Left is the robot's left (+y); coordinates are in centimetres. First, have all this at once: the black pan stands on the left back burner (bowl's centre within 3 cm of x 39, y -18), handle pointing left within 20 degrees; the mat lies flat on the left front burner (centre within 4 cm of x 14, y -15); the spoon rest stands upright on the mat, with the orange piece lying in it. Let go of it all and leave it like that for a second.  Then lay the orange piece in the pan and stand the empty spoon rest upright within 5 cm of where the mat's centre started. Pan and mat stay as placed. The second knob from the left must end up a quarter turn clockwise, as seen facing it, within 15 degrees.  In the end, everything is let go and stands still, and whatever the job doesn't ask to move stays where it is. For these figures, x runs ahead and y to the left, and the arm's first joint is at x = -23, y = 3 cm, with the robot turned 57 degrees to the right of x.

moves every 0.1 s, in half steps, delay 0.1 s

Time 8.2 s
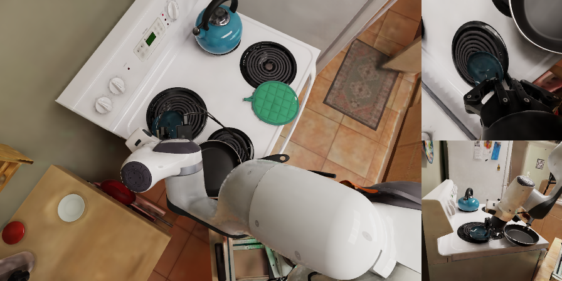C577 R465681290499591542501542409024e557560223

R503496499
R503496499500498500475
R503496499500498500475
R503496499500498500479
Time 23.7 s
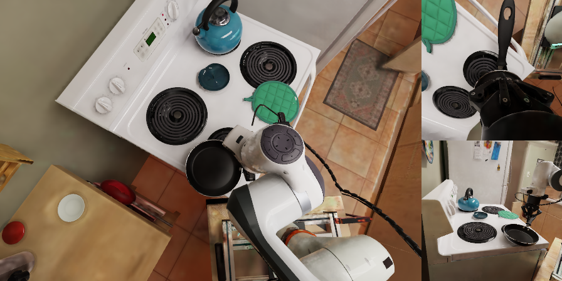C577 R531664267499600502507503400000e587557167

R500500500500500500500
R500500500500500500500
R505498503
R503492504
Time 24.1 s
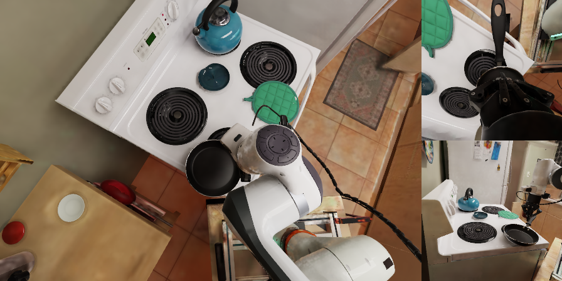C577 R530663266499600502499502400000e586557166

R504488505
R504486505
R504484505
R504484505
R512488507504496502540
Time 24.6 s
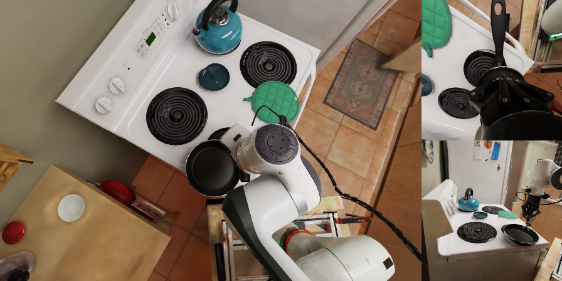C577 R529664266499600502499502400000e586557167

R519492506503488504540
R528496506503480504540
R532504504504476502534
R531520501502480501524
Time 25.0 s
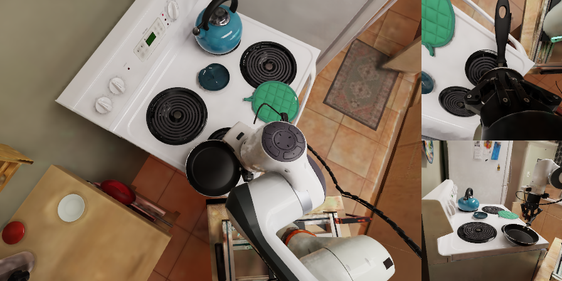C577 R531663268497600502503502400028e587557167

R526530498503484499514
R523528496503488499500
R515528497503490499500
R511526497503492499500
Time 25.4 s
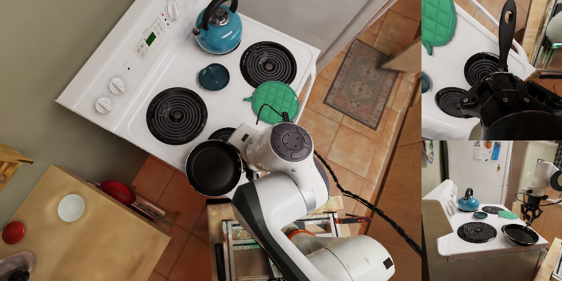C577 R534666268496600502508503400048e587557167

R508524498501494498500
R505522498501494498500
R503522499501494498500
R503524499501494498500
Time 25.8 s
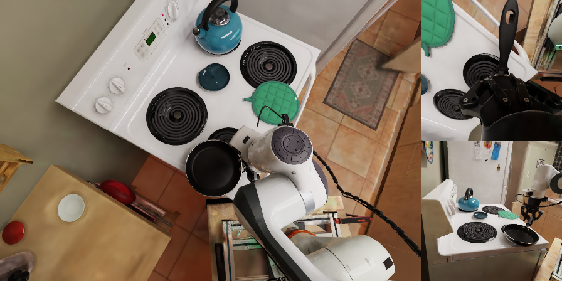C577 R535669268496600503509503400048e587557167

R501524498499494497500
R502520496499494497500
R501514498499494497500
R501508498501494498500
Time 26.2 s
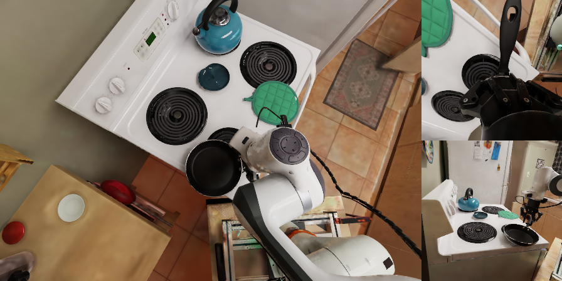C577 R535672268496600503509503400048e587556169

R501506498501494498500
R501504498501494498500
R504504497501494498500
R504504497
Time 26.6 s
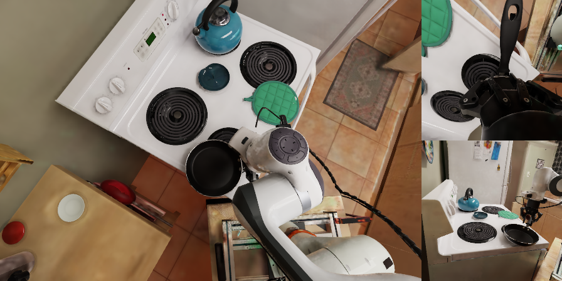C577 R535672268496600503510503401048e587556169

R504504500
R504502500
hold
hold
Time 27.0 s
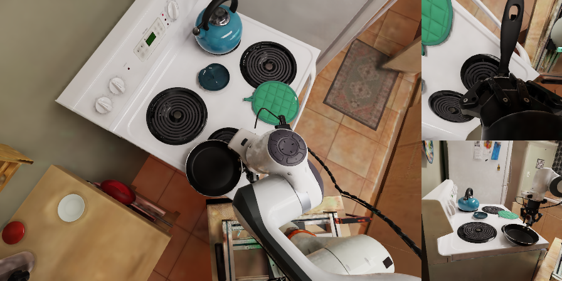C577 R535673268497600503512503401048e587556169

hold
hold
hold
R498502499500500500478
R498506499500500500478
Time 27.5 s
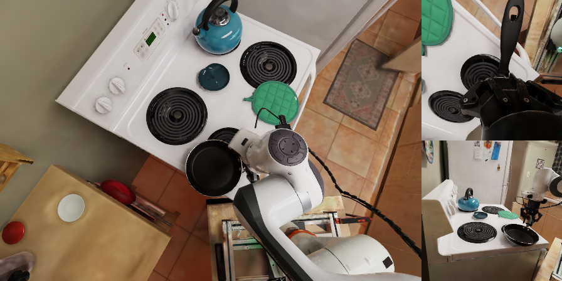C577 R535673268497600503512503401046e587556170

R498508499498500499482
R499510497499498497493
R501512498
R498512499
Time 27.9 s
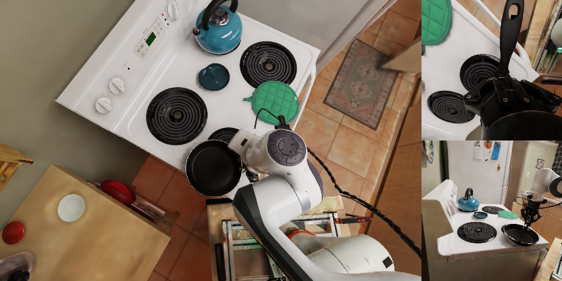C577 R535673267497600503512503401026e587556170

R498510499
R500506500
hold
hold
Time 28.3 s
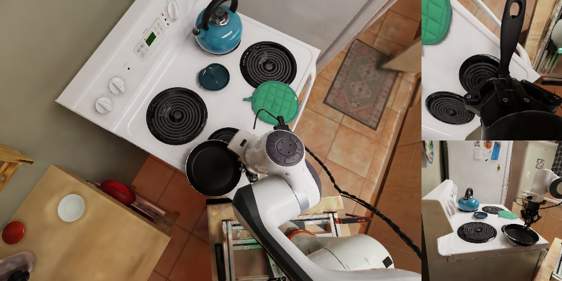C577 R535675267497600503513503401026e587555171

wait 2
R500502500
hold
R500502500500500500474
R500502500500502500474
R502502501500502500477
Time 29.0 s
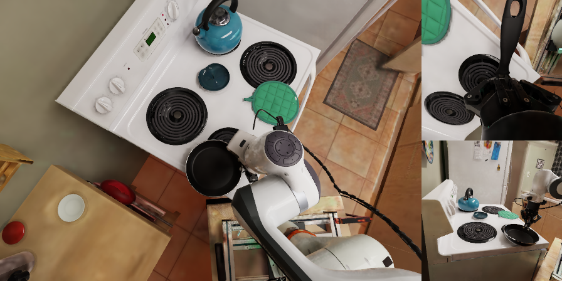C577 R535675267498600503513503401021e587555171

R502500501500502500481
R502500501500502500481
R502500501500502500481
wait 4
R500494500
R500488500
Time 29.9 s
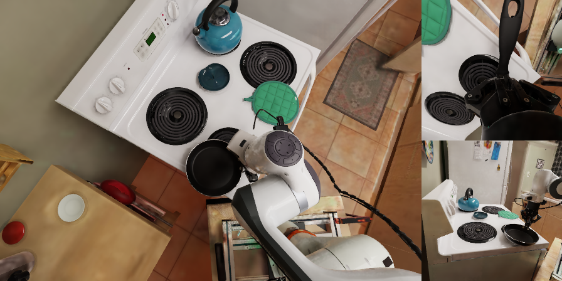C577 R535675267498600503513503401019e586555171

R498480499
R496472498
R496466498
R495458497
R495460497
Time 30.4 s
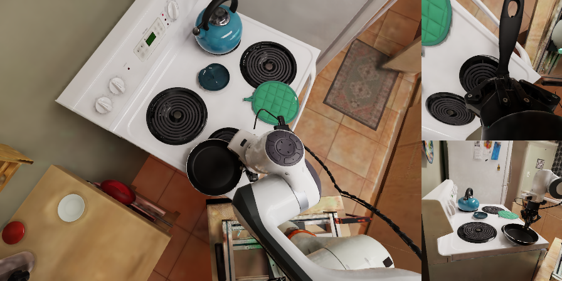C577 R536675268498600503512503401019e586555171

R496462495
R497468496
R498470495
R498472495
